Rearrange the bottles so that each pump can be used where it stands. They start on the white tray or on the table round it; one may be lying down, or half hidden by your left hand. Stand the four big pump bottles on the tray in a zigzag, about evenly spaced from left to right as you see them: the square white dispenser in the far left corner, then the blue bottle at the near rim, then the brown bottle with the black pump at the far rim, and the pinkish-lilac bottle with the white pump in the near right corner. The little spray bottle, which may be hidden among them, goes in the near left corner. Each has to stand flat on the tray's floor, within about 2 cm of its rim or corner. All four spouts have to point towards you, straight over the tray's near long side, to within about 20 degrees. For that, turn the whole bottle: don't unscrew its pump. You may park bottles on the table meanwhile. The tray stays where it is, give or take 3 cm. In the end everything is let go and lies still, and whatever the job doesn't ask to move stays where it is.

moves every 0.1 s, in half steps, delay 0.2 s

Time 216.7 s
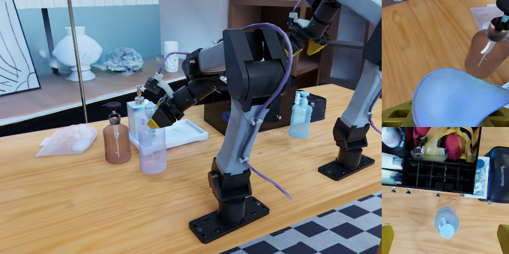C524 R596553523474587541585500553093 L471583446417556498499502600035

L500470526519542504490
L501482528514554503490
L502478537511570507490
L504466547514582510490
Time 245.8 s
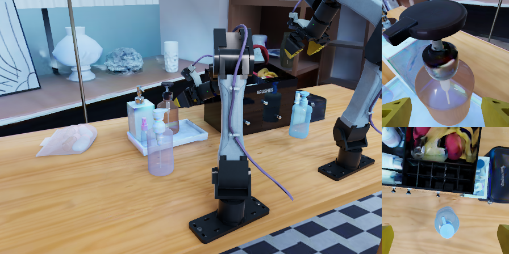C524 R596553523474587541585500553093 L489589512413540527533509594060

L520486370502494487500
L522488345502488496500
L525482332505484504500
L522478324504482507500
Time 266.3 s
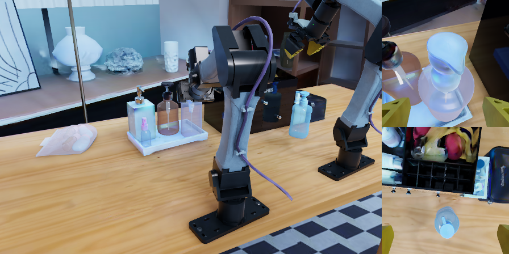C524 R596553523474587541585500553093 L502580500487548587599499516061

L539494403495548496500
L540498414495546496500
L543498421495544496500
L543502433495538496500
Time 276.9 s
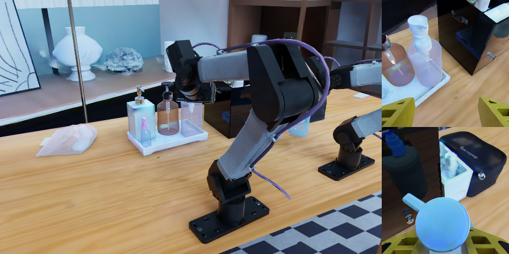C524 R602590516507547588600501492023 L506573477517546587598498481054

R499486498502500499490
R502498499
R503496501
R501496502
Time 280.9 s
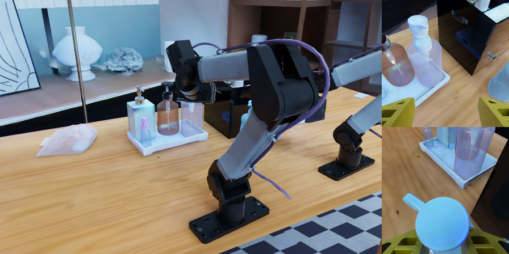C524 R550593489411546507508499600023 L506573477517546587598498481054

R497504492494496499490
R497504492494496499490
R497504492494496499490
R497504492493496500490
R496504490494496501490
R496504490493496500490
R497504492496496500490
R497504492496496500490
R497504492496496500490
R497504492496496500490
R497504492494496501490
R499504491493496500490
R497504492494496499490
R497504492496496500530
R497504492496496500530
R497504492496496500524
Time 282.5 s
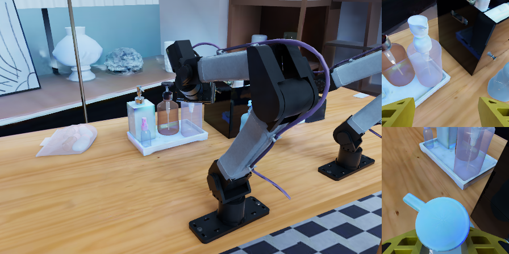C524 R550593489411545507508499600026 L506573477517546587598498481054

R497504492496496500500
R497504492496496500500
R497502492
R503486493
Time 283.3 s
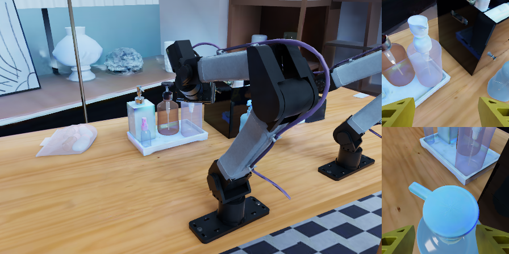C524 R552595489412548507508501600052 L506573477517546587598498481054

R551438480503488508500
R558438487499496503508
R559442492498500497508
R561442523490520480518
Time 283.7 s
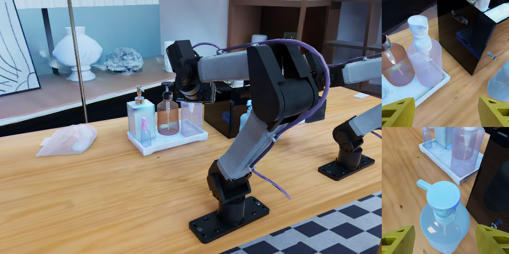C524 R560587490411545511511499599056 L506573477517546587598498481054

R566444553486540466515
R574436569481554462508
R583444576475562459500
R588450573470564460500
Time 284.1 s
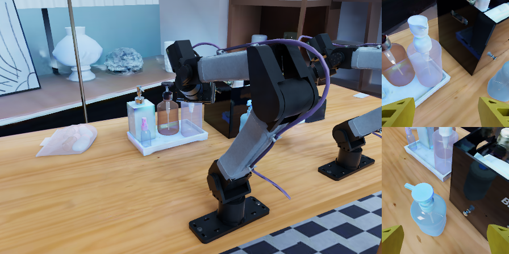C524 R568576496417552522525498597074 L506573477517546587598498481054

R587450568468564463500
R584452559468560468500
R582454553468558471500
R573462542468552475500
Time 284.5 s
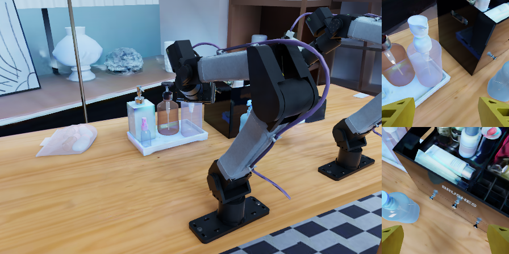C524 R581564511442571540557501582074 L506573477517546587598498481054

R566462534473548479500
R557470523476540484500
R549476519478536488500
R541480512480530491500
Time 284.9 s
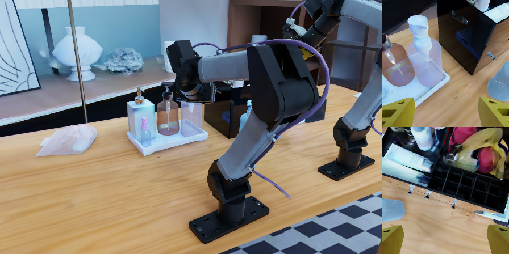C524 R589556520460581542574502567074 L506573477517546587598498481054

R533484508484524493500
R525488503488520496500
R519490500489516497500
R511492498493510500500
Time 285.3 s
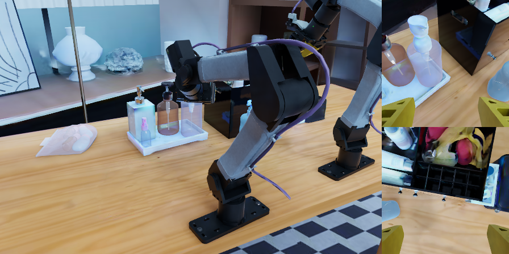C524 R594554522468586541582503558074 L506573477517546587598498481054

R502496499497504502500
hold
hold
hold
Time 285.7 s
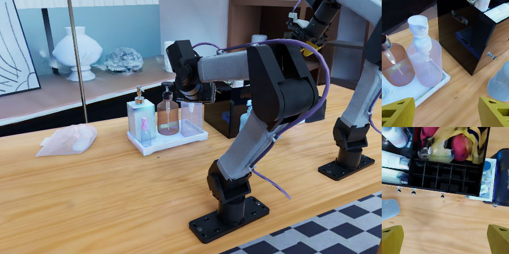C524 R594553522470587539583503556074 L506573477517546587598498481054

hold
hold
hold
hold
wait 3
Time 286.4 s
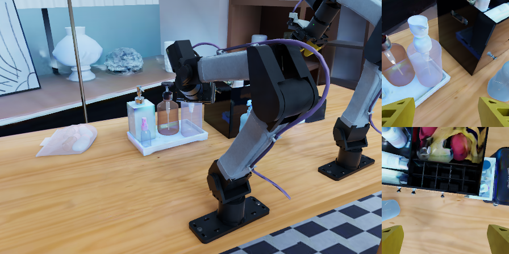C524 R595553522470587539583504555074 L506573477517546587598498481054

hold
hold
hold
hold
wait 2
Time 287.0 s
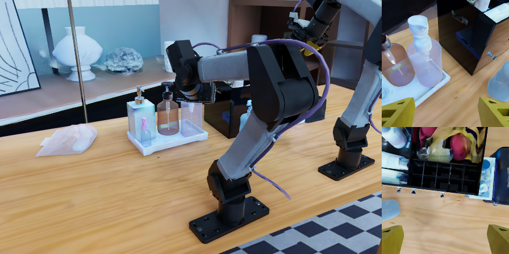C524 R595553522470587540584504555074 L506573477517546587598498481054

L512504500501504502500
L524506501504510502500
L547512499506518501500
L566520499506526499500
L588534497508534497500
L603538499510542496500
L613548500507544493500
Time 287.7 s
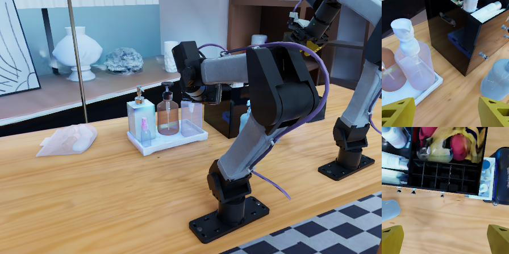C524 R595553522470587540584504555074 L514575477525545586596499472054

L611550504505544490500
L601544503507540489500
L589540503507536489500
L575532503505530490500
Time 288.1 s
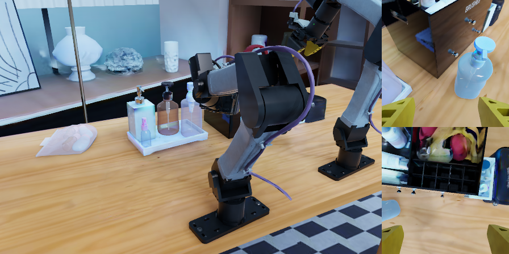C524 R595553522470587540584504555074 L530581477542543580589498454054

L563524503506526491500
L547518504505520492500
L538518500502516492500
L517510501502506496500
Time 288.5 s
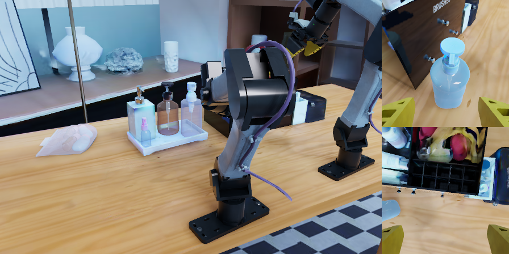C524 R595553522470587540584504555074 L541585478554540574581498442054

L501506502502500499500
L497508499
L499510498
L501510497
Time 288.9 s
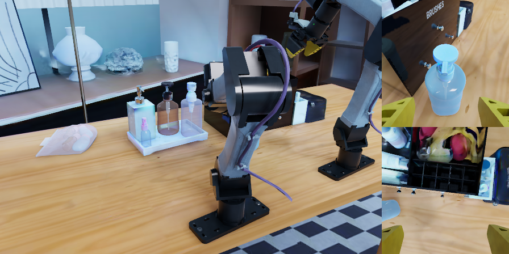C524 R595553522470587540584504555074 L543585479556538574580500439054

L501510497
L501510497
L501510497
L501510497
L501510497
L501510497
L501508497
hold
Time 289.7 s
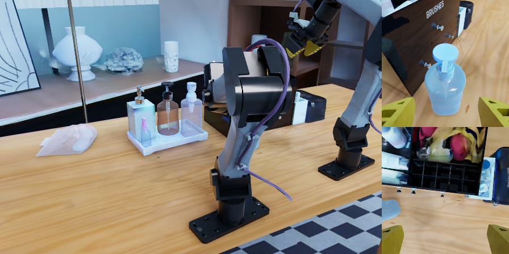C524 R595553522470587540584504555074 L543585479556538574580500439054

hold
hold
L508506509
L514510519498498497500
L522508538501496497500
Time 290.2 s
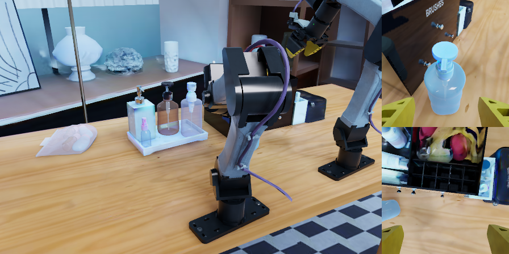C524 R595553522470587540584504555074 L543585479556537574580500440054

L529506555502492499500
L530508564504492500500
L526504569507490500500
L520496566510490501500
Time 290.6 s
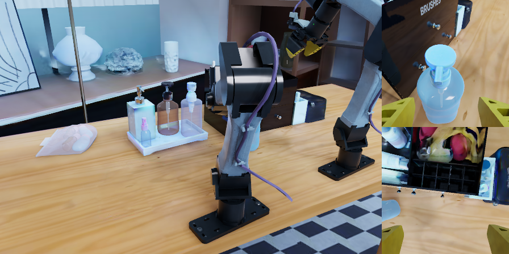C524 R595553522470587539584504555074 L548589483557538572579497439054

L516486563513492502500
L510478555513494502500
L508478547513494502500
L504478533510494501500
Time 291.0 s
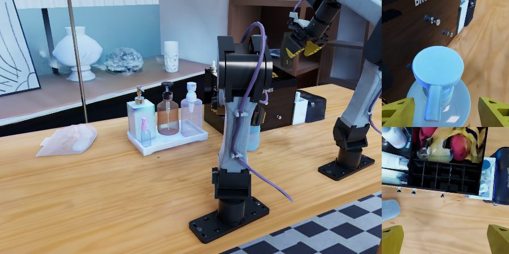C524 R595553522470587539584504555074 L552594490556539573580496440054

L502478527510496501500
L496486517506496501500
L491494508502496503500
L493496507
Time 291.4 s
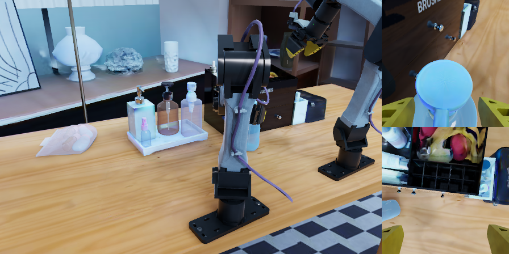C524 R595553522470587539584504555074 L553593491555537574581497441054

L494496506
L495496508
L494496506
L497496507
L497496507
L497496507
L494496506
L494496506
L496496505
L497496507
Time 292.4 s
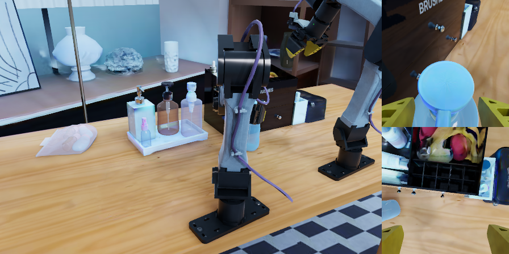C524 R595553522470587539584504555074 L552593491555537575581498442054

L499496506
L496496505
L499496506501502502460
L500498504501502502460
L502498503501504502466
L502498503501502502477
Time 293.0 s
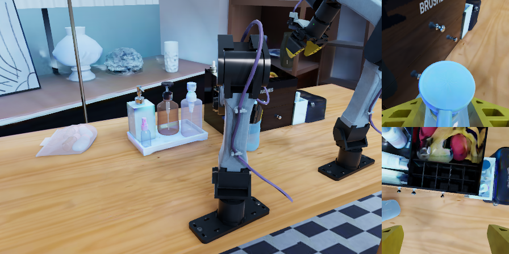C524 R595553522470587539584504555074 L552593491555538575581498442029

L502498503501502502477
L502498503499502503477
L503476508504504502490
L504452510508504502490
L504440510508504502490
L503430508510504501490
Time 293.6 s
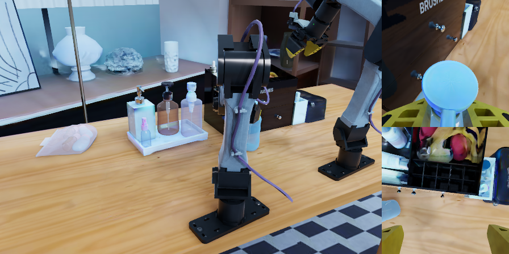C524 R595553522470587539584504555074 L552593492555538575581497442024

L503436505510504501490
L504450502507504500490
L500482500501502502490
L497504499497500502490
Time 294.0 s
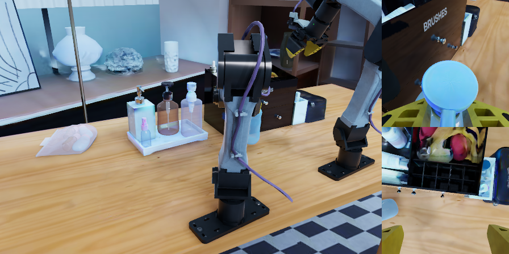C524 R595553522470587539584504555074 L552587492555536576581499442024

hold
hold
L497498502
L497498502
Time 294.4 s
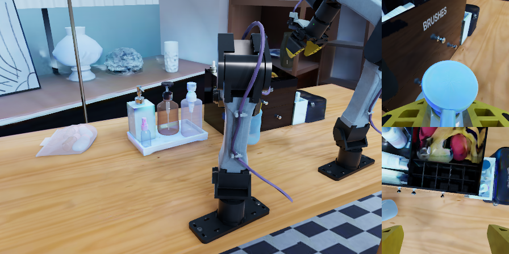C524 R595553522470587539584504555074 L552587492555537575581498442024

L497498502
L498496504
L498496504
L498496504
L498496504
L498496504
L498496504
L498496504
L498494504
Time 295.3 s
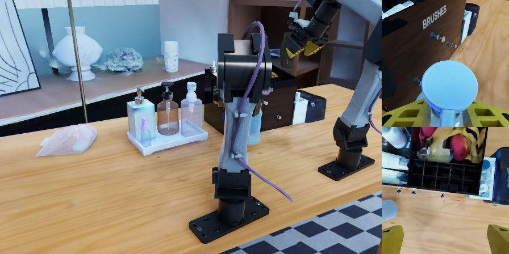C524 R595553522470587539584504555074 L552588492555538575581498442024

L498494504
L498492504
L499492506
L499492506
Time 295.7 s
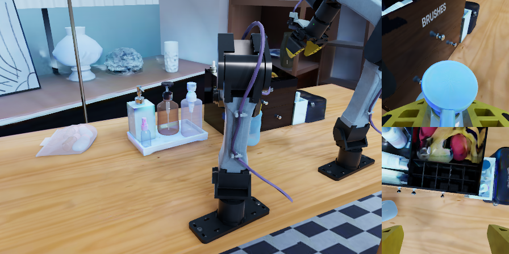C524 R595553522470587539584504555074 L552588491555538574581498442024

L495466508507498500490
L492440510512498500490
L464448503507484500490
L438464491503470501490
L405476484500452500490
L384484480496440498490
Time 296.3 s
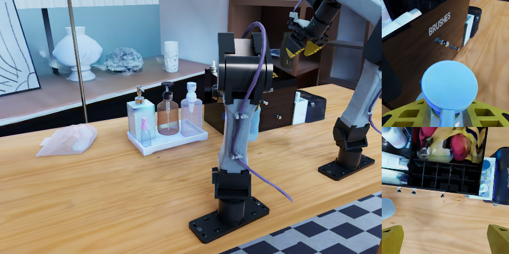C524 R595553522470587539584504555074 L549583492552537577583500444024

L357496471493426497490
L341502467492418495490
L331508464494412494490
L326510462494410494490
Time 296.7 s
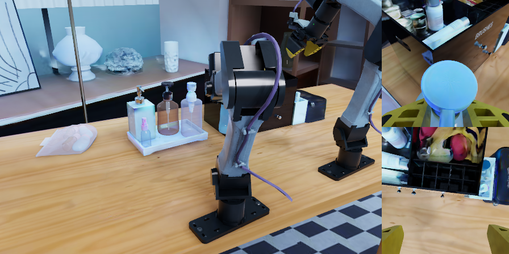C524 R595553522470587539584504555074 L528577490523535591597502475024

L323496485503408493490
L322476505512406497490
L340476527513416499490
L352468542517426501490
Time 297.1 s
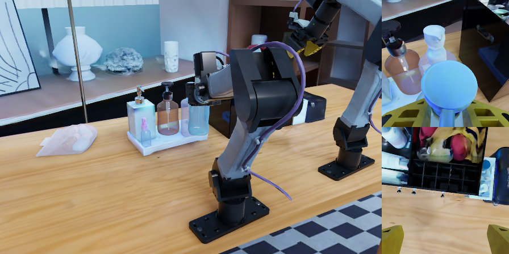C524 R595553522470587539584504555074 L501578487481537591598501520024

L377460548520444502490
L396460546521456503490
L421466540521468503490
L440474535519476504490
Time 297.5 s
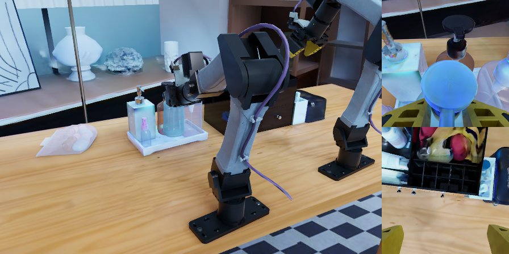C524 R595553522470587539584504555074 L484580492458539582589502545023

L458480526518482503490
L468482520517486504490
L476476515517488504490
L480472513517490504490
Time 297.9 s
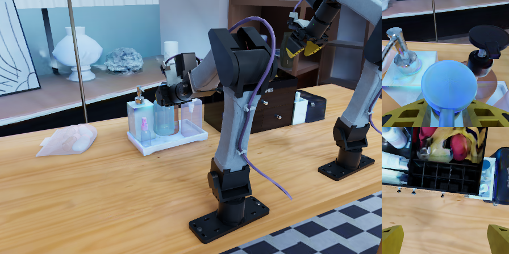C524 R595553522470587539584504555074 L476582497450537578585501553023

L492492503507494500490
L501514494500498496490
L501514494
L501514494
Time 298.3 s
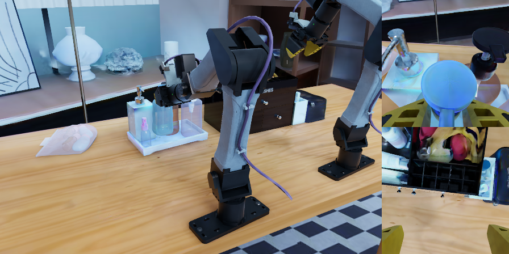C524 R595553522470587539584504555074 L476582497449536578584501554023

L501514494
L501512494
L501512494
L501512494
L501512494
L501512494
L501512494
L501508497
